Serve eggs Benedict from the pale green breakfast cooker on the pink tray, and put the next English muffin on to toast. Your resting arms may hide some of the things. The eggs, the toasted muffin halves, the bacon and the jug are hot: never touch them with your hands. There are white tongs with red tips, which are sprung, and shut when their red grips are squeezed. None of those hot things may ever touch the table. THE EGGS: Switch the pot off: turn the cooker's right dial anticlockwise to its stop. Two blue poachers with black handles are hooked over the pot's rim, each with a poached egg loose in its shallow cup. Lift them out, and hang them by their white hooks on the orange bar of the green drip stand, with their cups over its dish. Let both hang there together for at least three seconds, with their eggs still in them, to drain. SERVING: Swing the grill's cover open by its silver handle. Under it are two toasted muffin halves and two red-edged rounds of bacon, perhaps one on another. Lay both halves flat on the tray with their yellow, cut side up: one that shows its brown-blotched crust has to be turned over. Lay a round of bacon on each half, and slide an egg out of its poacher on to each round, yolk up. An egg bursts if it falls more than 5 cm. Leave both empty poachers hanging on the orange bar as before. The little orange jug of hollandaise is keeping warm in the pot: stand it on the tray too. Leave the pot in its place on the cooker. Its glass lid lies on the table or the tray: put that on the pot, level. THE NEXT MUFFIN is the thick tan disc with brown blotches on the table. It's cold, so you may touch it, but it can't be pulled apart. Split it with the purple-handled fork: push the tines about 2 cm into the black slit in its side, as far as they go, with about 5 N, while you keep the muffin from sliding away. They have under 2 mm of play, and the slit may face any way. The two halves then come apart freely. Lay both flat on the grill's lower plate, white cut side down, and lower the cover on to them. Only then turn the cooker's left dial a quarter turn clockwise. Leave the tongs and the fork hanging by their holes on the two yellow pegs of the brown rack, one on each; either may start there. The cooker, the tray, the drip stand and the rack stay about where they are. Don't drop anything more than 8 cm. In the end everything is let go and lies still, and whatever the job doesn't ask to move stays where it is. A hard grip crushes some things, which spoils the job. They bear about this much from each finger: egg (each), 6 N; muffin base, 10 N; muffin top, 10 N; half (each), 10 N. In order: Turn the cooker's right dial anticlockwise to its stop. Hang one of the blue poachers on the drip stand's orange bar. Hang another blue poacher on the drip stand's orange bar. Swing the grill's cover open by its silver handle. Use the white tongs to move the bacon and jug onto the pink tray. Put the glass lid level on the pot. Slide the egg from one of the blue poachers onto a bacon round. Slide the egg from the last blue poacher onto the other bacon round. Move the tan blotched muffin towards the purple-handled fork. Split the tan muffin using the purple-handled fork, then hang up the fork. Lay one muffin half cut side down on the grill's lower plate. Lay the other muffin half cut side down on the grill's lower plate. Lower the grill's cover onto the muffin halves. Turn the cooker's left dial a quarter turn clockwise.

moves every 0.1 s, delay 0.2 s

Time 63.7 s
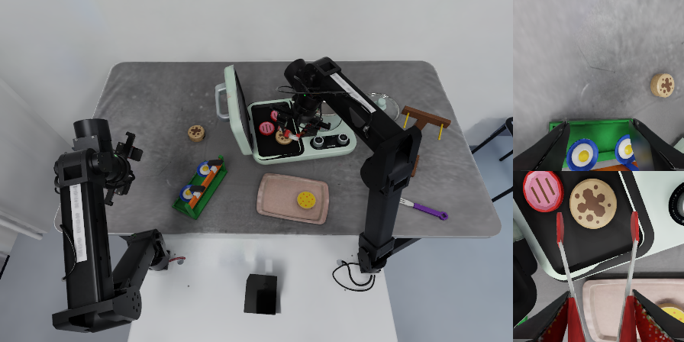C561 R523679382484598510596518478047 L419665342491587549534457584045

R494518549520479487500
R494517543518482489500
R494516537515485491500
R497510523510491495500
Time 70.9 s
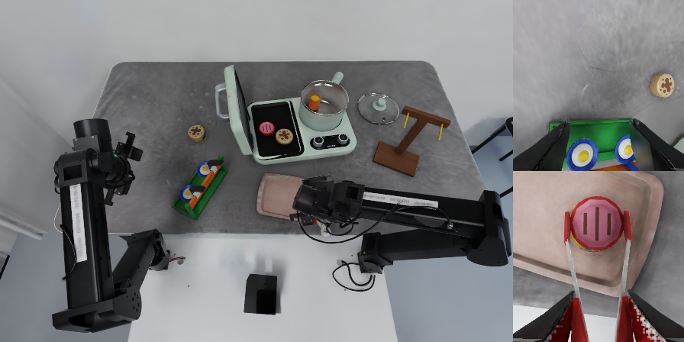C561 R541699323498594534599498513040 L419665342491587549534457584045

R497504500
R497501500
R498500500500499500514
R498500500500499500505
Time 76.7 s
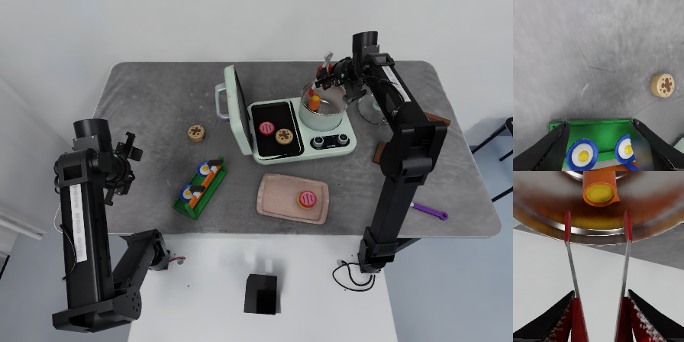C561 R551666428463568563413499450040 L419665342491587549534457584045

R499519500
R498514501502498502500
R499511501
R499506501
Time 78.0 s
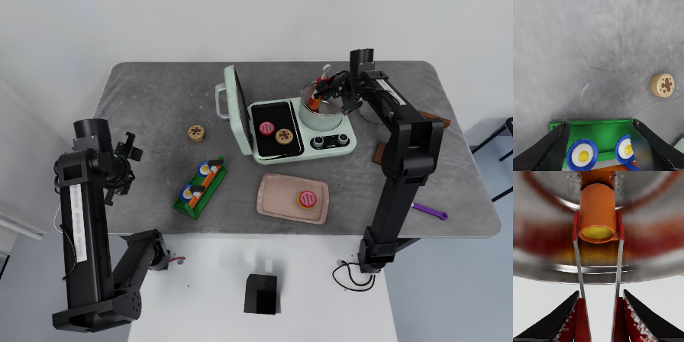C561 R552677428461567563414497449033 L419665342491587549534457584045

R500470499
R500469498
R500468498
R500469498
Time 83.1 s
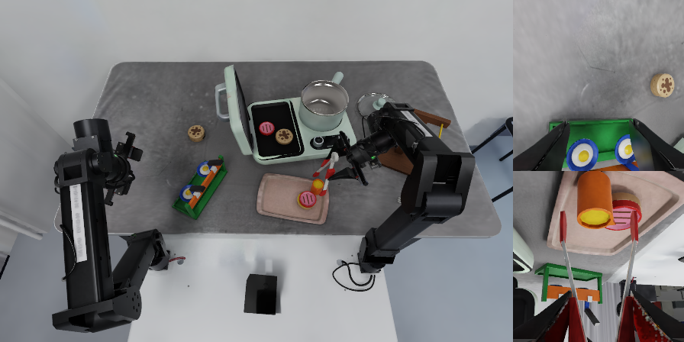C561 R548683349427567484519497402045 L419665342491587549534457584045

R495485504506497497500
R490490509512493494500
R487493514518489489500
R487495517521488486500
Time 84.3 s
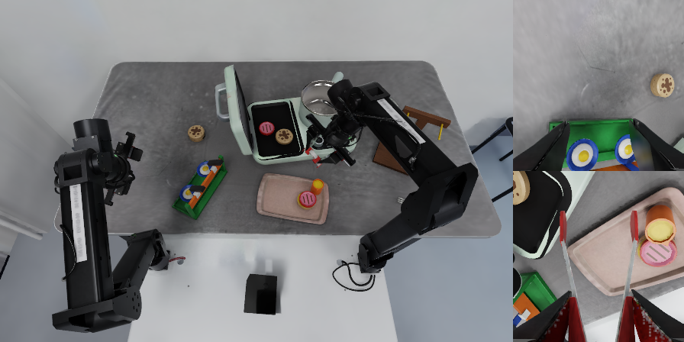C561 R537676358463593502565527429045 L419665342491587549534457584045

R490506523523479486500
R490508523523479487500
R490509524523479487500
R488509526524480488500
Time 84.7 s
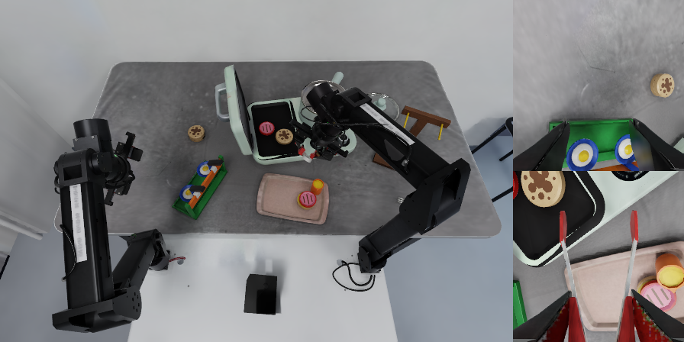C561 R534679363478596517586527457045 L419665342491587549534457584045

R487510527526480488500
R487511528527481488500
R486513527527482488500
R485514526526484489500
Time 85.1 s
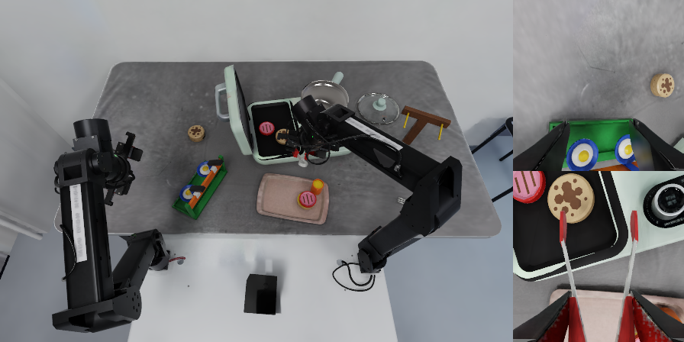C561 R531686369487592536598518488045 L419665342491587549534457584045

R485513522523487490500
R486512520520490491500
R491504515514494495500
R495497511508498499500
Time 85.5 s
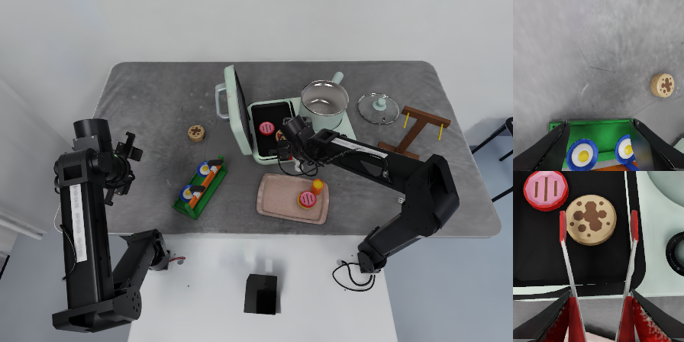C561 R526695375492581558599501513045 L419665342491587549534457584045

R497492508505500501500
R497494506504501502500
R497494506503501502500
R497494506503501502500
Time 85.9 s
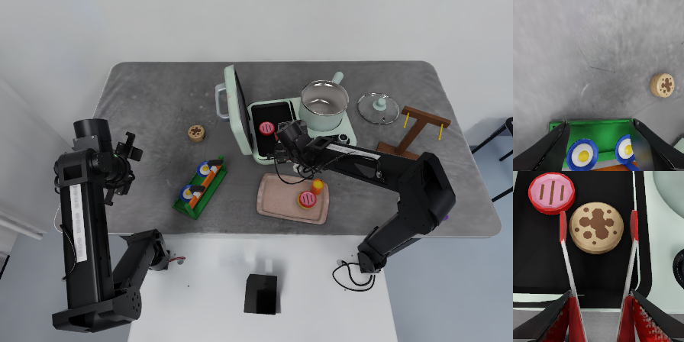C561 R526695376492579561599498516045 L419665342491587549534457584045

R498496504
R499497503
R499498502
hold
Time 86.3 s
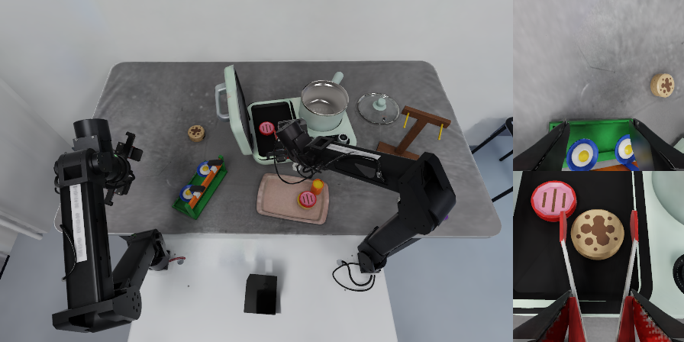C561 R525694377491577563599499515045 L419665342491587549534457584045

hold
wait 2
R500508500
R500515500
R501519499
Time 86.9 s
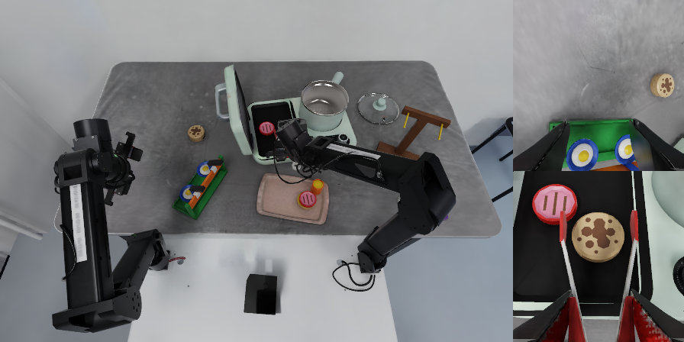C561 R525694378491577563599499515045 L419665342491587549534457584045

R501517500
R500509500
R500503500
R500501500500500501489
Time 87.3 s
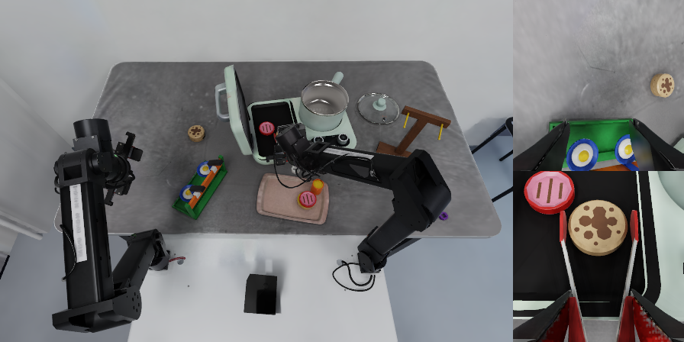C561 R525700378492577563599499515045 L419665342491587549534457584045

R500501499500500501489
R500502499500500500492
R500501499500499500492
R500501499500499500492
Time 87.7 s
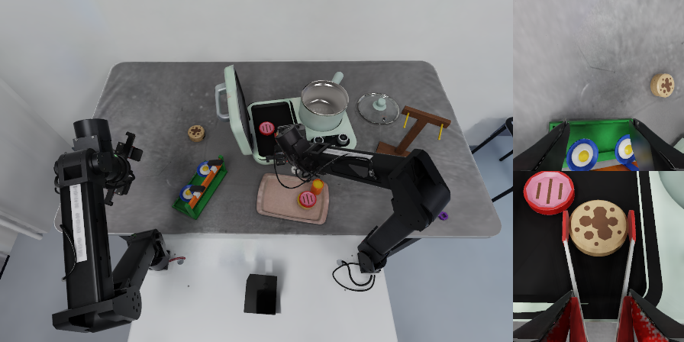C561 R525700378491577564599499515042 L419665342491587549534457584045

R500495499
R500488499
R500483499
R499481500
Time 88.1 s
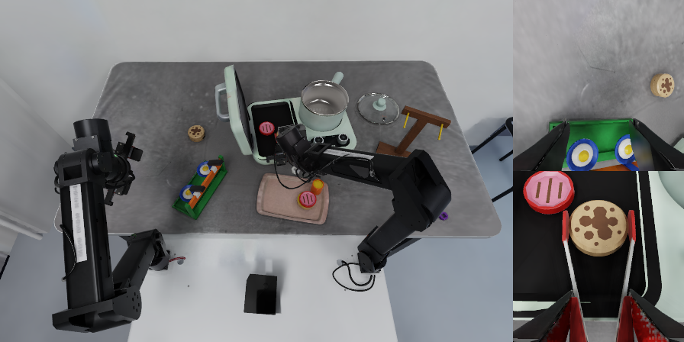C561 R525699378491577564599499515042 L419665342491587549534457584045

R500489499
R500495499
hold
R499499500
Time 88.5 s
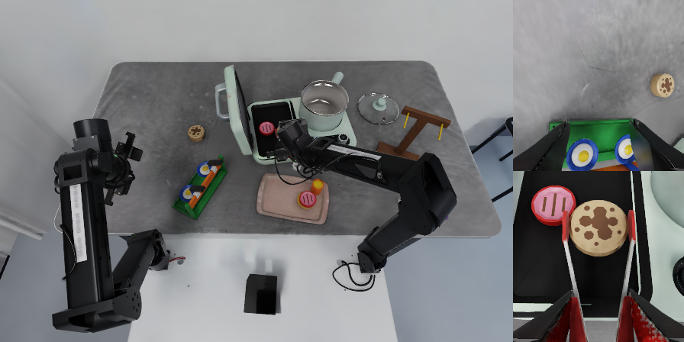C561 R525694378491577564599499515042 L419665342491587549534457584045

R498498500
R498498500
R498499500
hold
hold
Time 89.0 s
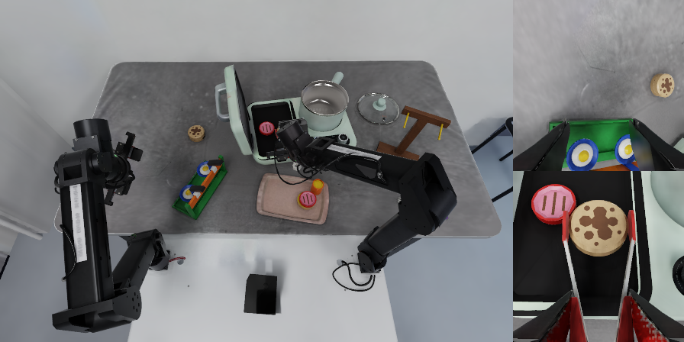C561 R525694378491577564599499515042 L419665342491587549534457584045

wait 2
R500498494502494495490
R501497487504487490490
R503495481507481485490
R504494480509479482490
R503492480510477481490
R504492481511476480490
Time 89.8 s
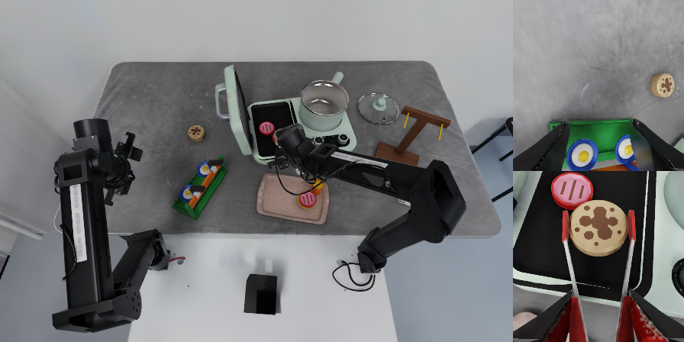C561 R525693372488575565594486532042 L419665342491587549534457584045

R504492481511476479490
R504492482512476479490
R503492483512476479490
R503492485512477479490
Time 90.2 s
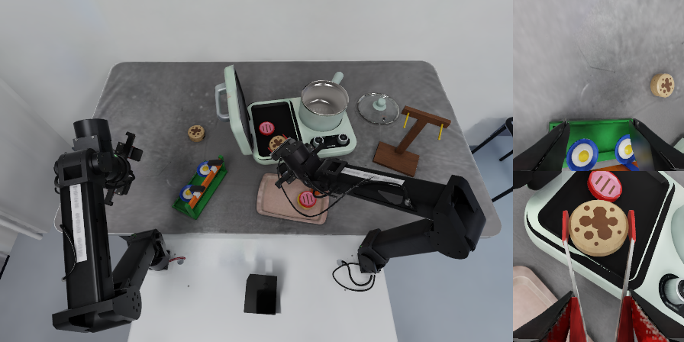C561 R525690364484570570573460556042 L419665342491587549534457584045

R502493486512478478490
R502495486513479477490
R502496488513479477490
R502496489513480476490
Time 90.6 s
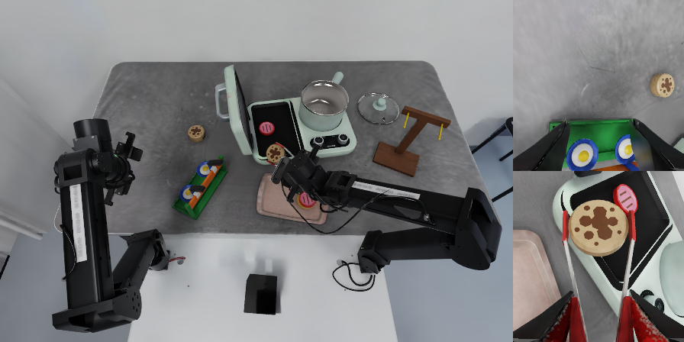C561 R526687357481565574540436566042 L419665342491587549534457584045

R501496490514482476490
R500498491514483476490
R500499492515484475490
R499498493516484475490
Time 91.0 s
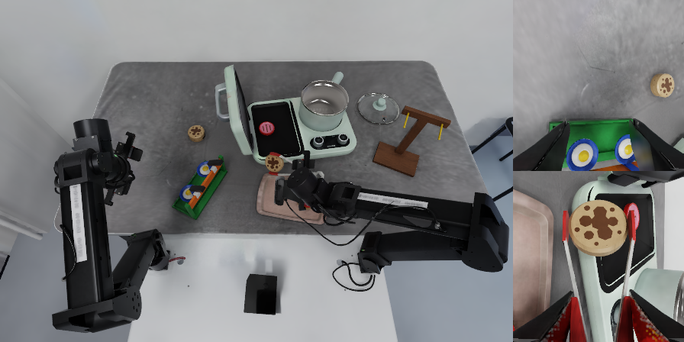C561 R526686352479558579496419559042 L419665342491587549534457584045

R499498493516485475490
R499498494516485476490
R498499494516485476490
R497498494517485476490
